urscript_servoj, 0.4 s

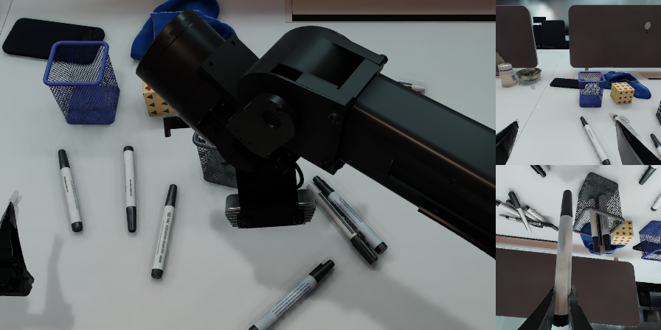R joints 55 102 105 -64 38 -138, 332 -17 231, 67 -4 -74, -3 100 -8, 13. L joints 1 2 1 4 2 0, 247 291 159, 100 -3 -1, -3 -100 1, 88. Camera -24 -16 687, 53 3 -85, 1 -100 -2
servoj([0.9685, 1.7764, 1.8244, -1.1233, 0.6620, -2.4080]) # right
rq_move(216) # right
servoj([0.0136, 0.0334, 0.0135, 0.0741, 0.0429, 0.0065]) # left
rq_move(0) # left

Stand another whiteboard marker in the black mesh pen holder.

servoj([0.9414, 1.9010, 1.9925, -1.1394, 0.6594, -2.4426]) # right
rq_move(255) # right
